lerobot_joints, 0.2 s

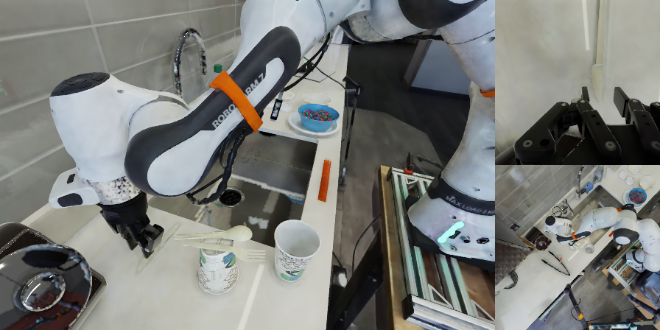R joints 13 51 23 -81 -22 128 -45, 622 370 47, 0 0 -100, -100 7 0, 38. Camera 326 568 500, 27 -75 -61, -93 -38 5
{"j1.pos": 13.2, "j2.pos": 50.9, "j3.pos": 22.8, "j4.pos": -81.2, "j5.pos": -22.2, "j6.pos": 128.4, "j7.pos": -44.7, "grip.pos": 43}

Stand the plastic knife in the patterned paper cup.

{"j1.pos": 14.4, "j2.pos": 54.5, "j3.pos": 21.7, "j4.pos": -79.2, "j5.pos": -22.8, "j6.pos": 130.0, "j7.pos": -44.4, "grip.pos": 43}
